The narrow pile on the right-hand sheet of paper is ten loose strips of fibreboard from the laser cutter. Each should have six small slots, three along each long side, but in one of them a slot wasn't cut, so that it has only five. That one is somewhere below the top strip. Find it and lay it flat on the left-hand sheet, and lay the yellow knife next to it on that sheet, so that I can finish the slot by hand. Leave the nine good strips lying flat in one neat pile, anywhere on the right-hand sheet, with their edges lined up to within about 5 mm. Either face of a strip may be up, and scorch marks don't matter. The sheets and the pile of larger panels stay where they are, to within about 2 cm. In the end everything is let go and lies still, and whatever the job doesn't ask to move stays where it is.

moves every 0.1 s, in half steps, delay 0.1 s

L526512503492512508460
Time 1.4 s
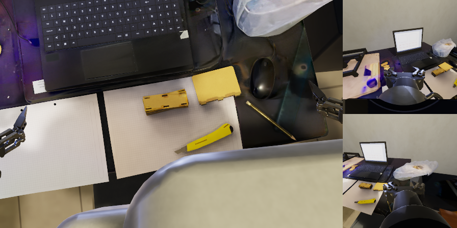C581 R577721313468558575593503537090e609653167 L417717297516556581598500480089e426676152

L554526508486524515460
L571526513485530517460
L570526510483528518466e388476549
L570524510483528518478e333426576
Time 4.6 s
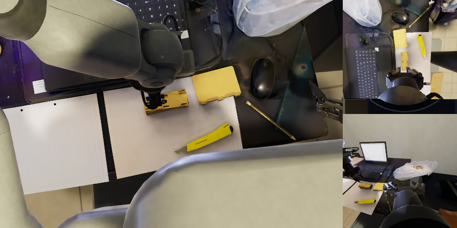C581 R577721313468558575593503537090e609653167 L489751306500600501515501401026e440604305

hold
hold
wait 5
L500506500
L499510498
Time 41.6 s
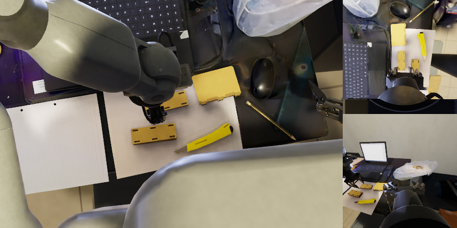C581 R577721313468558575593503537090e609653167 L488761301500600500523500403050e437615307

L505508512
L504506509
L500504506500498500500
L499508502
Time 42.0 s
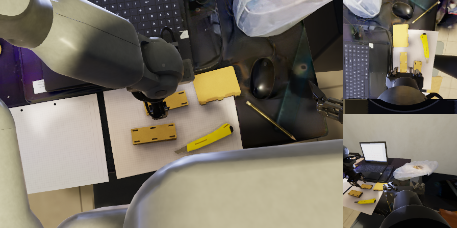C581 R577721313468558575593503537090e609653167 L489762304500600500524500403050e438616307

L500510500e510504503
L500512500e510504503
L498506499
L499504498
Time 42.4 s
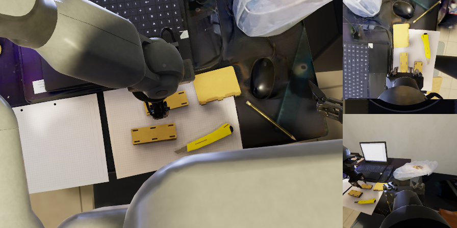C581 R577721313468558575593503537090e609653167 L490764304500600500525500403050e439617308

hold
hold
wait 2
L500500500500500500475
L500500500500500500475
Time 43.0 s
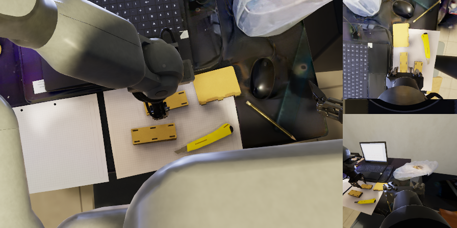C581 R577721313468558575593503537090e609653167 L490764304500600500525500403046e439617308

L500500500500500500482
L500500500500500500491
L500500500500500500491
L500500500500500500491
L498490499
L499478498
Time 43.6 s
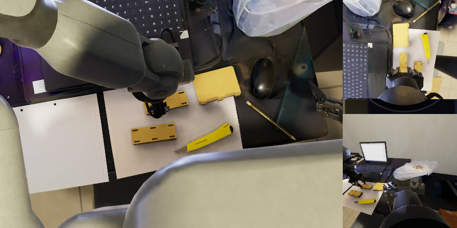C581 R577721313468558575593503537090e609653167 L490764304500600500525500403035e439617308

L491472479500502500490
L484472459500506500490
L480484443498508499490
L479494445500508500490
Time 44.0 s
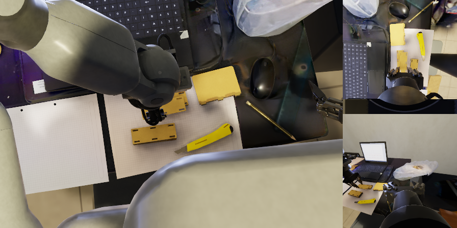C581 R577721313468558575593503537090e609653167 L488760298500600500522500403035e437614307

L481498454
L485498461498504499490
L491498479
L492500483500502500490
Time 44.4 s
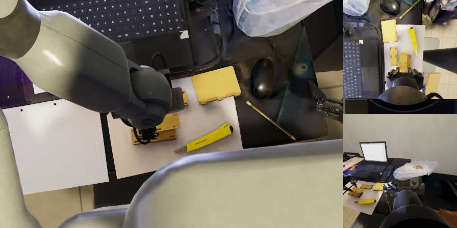C581 R577721313468558575593503537090e609653167 L485760290500600500519500402035e435613306

L494502484
L493502480500502500490
L494502482
L493502486498502499490
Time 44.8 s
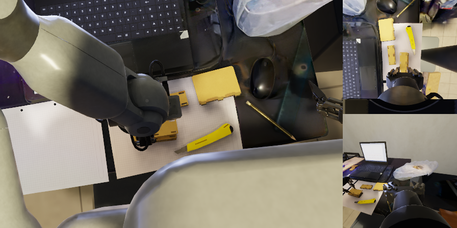C581 R577721313468558575593503537090e609653167 L484760287500600500518500402035e435614306

L495502488
L498504493
L499508496
L498510499
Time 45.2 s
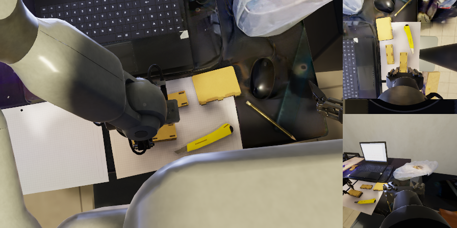C581 R577721313468558575593503537090e609653167 L483761285501600500517499401035e435614307

L499508502
hold
hold
hold
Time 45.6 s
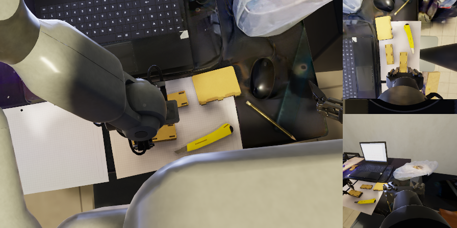C581 R577721313468558575593503537090e609653167 L483762285501600500517499401035e435616307

hold
L500500500502500501516
L500500500502500501516
L502492501498500499513
L504484507
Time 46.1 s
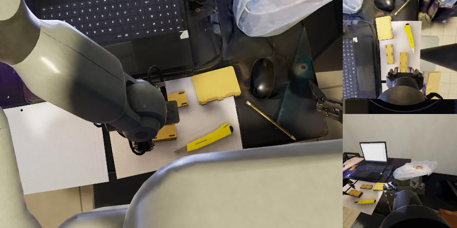C581 R577721313468558575593503537090e609653167 L483762285501600500517500401048e435615307

L511484538502496501500
L518490557502492501500
L521498570504492501500
L519500563504494501500
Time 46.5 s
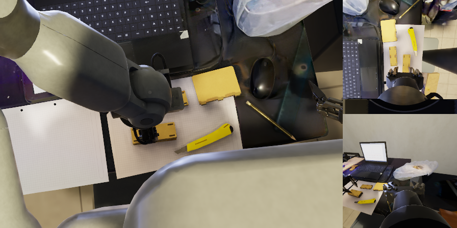C581 R577721313468558575593503537090e609653167 L485760291501600499520499402050e435614306

L515500552502494501500
L512502540
L507502527
L504508516502498501500
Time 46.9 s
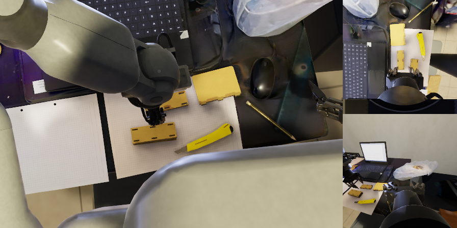C581 R577721313468558575593503537090e609653167 L488760300501600500523500403050e437614307

L503512513
L505514514
L503512511499498502500
L502510509
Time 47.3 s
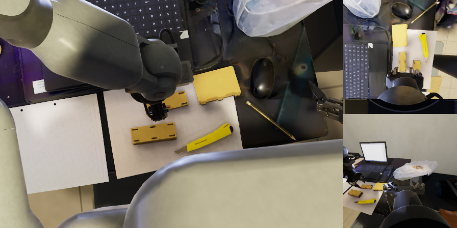C581 R577721313468558575593503537090e609653167 L489762303500600500524500403050e438615307

L500506506
L499508504
L498510501
L498512499
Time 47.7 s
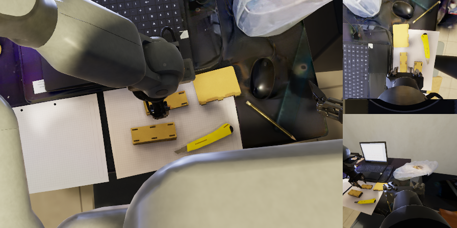C581 R577721313468558575593503537090e609653167 L490764304500600500524500403050e439617308

L498508499
hold
hold
hold
